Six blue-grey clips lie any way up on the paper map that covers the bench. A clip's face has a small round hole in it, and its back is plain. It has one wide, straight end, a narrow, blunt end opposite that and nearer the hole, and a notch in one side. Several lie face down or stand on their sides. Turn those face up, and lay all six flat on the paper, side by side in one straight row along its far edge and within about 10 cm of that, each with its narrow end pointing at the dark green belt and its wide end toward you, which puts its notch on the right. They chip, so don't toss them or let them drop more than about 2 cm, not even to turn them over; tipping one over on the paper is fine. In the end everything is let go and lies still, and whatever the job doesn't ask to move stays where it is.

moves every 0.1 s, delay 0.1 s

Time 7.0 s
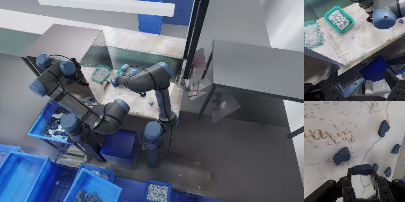C556 R484799474553583480576444467036 L384711432533589532571499430088

R538501543546528478490
R538502542548527480490
R537506542549524483490
R536510541550523485490
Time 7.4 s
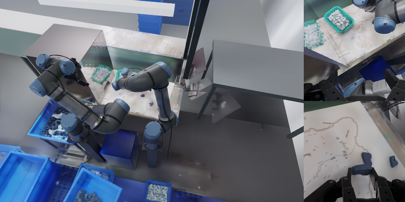C556 R496800488569573503546459421036 L384711432533589532571499430088

R525518528535515491490
R515522516520508495490
R505517504505502499490
R503507502
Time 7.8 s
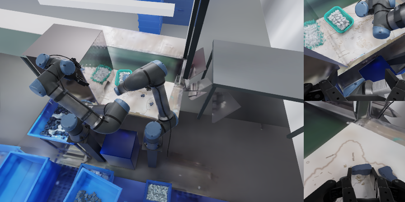C556 R504806498578560517528491404036 L384711432533589532571499430088

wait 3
R500504500
R500508500
R500508500
R500506499
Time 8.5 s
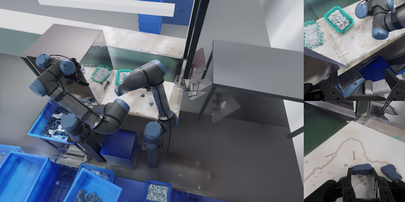C556 R504809498578560517528492404036 L384711432533589532571499430088

R500503499
R500502499
R500501499500500500520
R500500499500500500520
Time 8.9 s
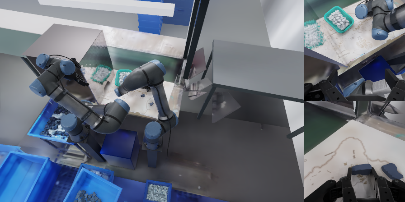C556 R504809498578560517528492404036 L384711432533589532571499430088

R500501500498501507520
R500501500496501514513
R502501501491503532500
R502501500487504543500
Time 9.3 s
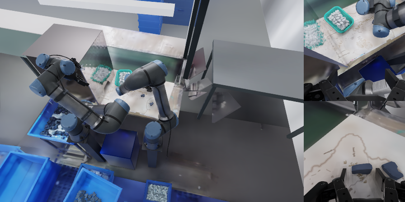C556 R504810498570570514527491404056 L384711432533589532571499430088

R502500501485505552500
R500499501486504552500
R501498502486504553500
R501497502486504553500
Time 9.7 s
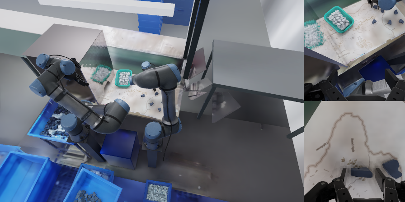C556 R505810498507599493528491404056 L384711432533589532571499430088

R501499501486505552500
R501498501487505552500
R502499501490504540500
R502499501493502529500
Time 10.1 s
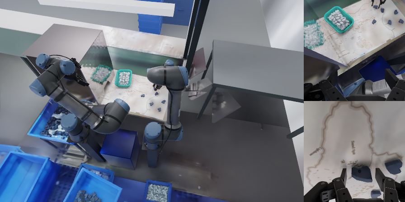C556 R505810498452585479528492404056 L384711432533589532571499430088

R501500500496501512500
R501500500499501505500
hold
hold
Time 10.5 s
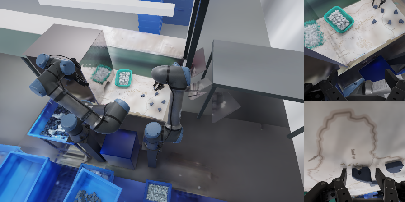C556 R505810498437574476527492404056 L384711432533589532571499430088

R500498501
R500498501
hold
hold
hold
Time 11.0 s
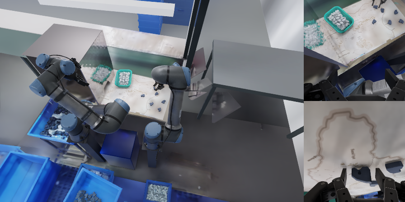C556 R505810498437574476527493404056 L384711432533589532571499430088

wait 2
R501499500500499500488
R501499500499499500488
R501500500499500500460
R500501500500500500460
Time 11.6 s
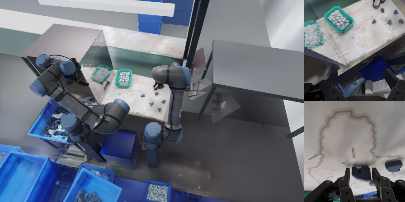C556 R505809498437574476528492404042 L384711432533589532571499430088

R500498499500500500460
R501492498500499500464
R511485502498502486464
R521478506496504472464
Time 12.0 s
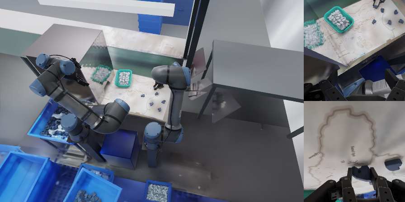C556 R506808498438575476527492404036 L384711432533589532571499430088

R530483511495508457490
R533490511495509452490
R535496512497510449490
R535496512499510449490
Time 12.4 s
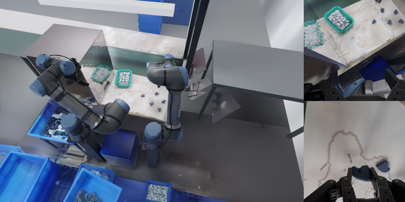C556 R516803501481595475509476403036 L384711432533589532571499430088

R535498512502510450490
R535498512504510449490
R534502511506509450490
R533504511507508451490
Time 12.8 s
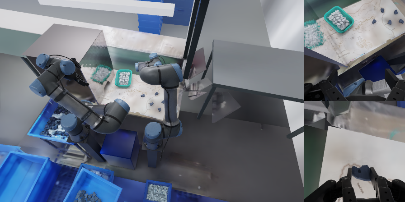C556 R531802506546586477479485403036 L384711432533589532571499430088

R523510508505505466490
R514515505503503479490
R505512501501501493490
R502506501500500497490
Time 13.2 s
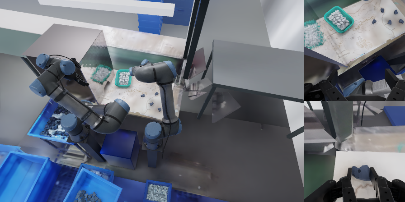C556 R537806508571567479471500404036 L384711432533589532571499430088

hold
hold
hold
hold
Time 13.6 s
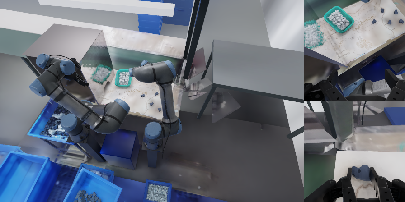C556 R537807509571567479472500404036 L384711432533589532571499430088

R499505500
R498509500
R497510501
R498507500
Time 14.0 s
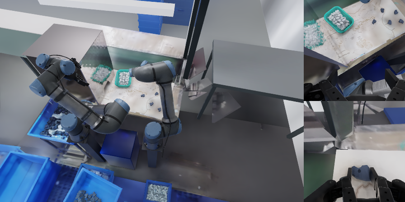C556 R537808509571567478471499404036 L384711432533589532571499430088

R499503500
hold
R499497500500500499520
R499493499500500499520
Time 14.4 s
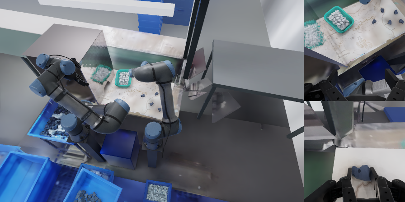C556 R537809509571567478471499404036 L384711432533589532571499430088

R496484483504502507520
R494476468509504514513
R491480447514507523500
R489489439515509527500
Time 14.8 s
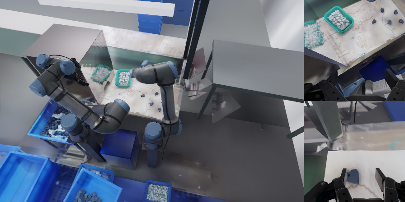C556 R535803499560578482467503406056 L384711432533589532571499430088

R488496432515511530500
R487497433515512530500
R488498434514512529500
R488499435512511530500
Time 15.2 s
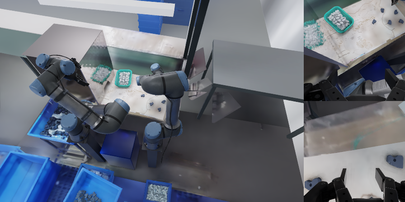C556 R530803474523597492452505413056 L384711432533589532571499430088

R491500451508508523500
R494501466506506516500
R497501486503503507500
R499500493501502503500
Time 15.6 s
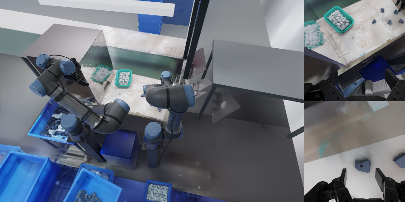C556 R528803460501600499444500417056 L384711432533589532571499430088

hold
hold
hold
hold
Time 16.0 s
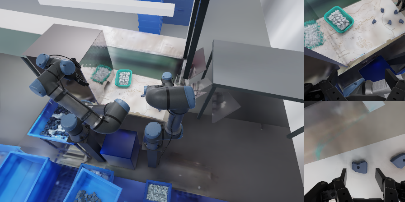C556 R528803459500600499443499418056 L384711432533589532571499430088

R500510501
R500521501
R500524500
R500518499
R500510499
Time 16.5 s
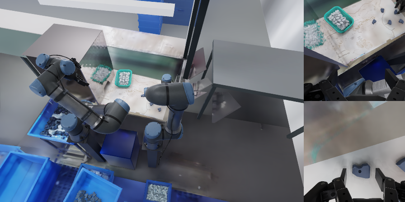C556 R528809459500600499443499418056 L384711432533589532571499430088

R500506499
R500502499500499500488
R500501499500499500488
R500501499500500500460
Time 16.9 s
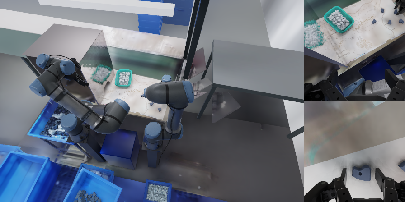C556 R528811459500600499444499417050 L384711432533589532571499430088

R500501499500500500460
R500497499500500500460
R500492499500500500465
R500482518500497500465
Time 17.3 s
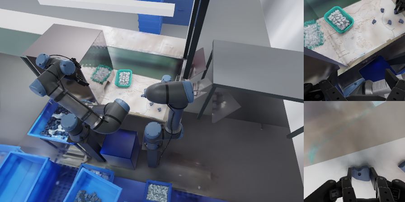C556 R528810459500600499444499417036 L384711432533589532571499430088

R500475538501494500465
R500479561500489500490
R500489568500488500490
R500498575500487500490
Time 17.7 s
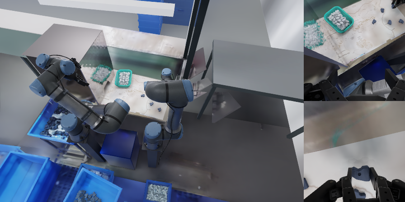C556 R527803478500600500453500412036 L384711432533589532571499430088

R500500574500488500490
R500504572500488500490
R499507571500488500490
R500514549500491500490
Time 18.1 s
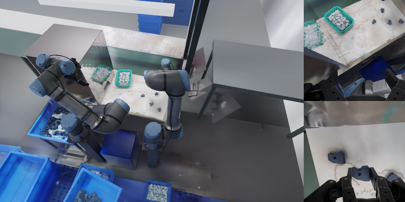C556 R527803501500600500466500406036 L384711432533589532571499430088

R500518529499495500490
R501514508
R501506504
hold
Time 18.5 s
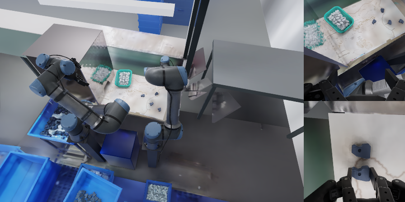C556 R527808512500600499472499404036 L384711432533589532571499430088

hold
R500503500
R499507500
R499508500
R499506499
R500503499
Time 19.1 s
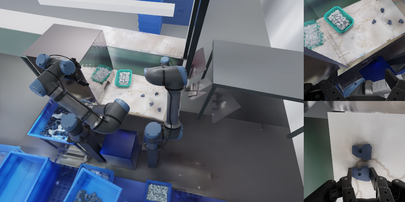C556 R527810512500600500472499404036 L384711432533589532571499430088

hold
R500497499500499500521
R500492499500499500521
R496484477500495500521
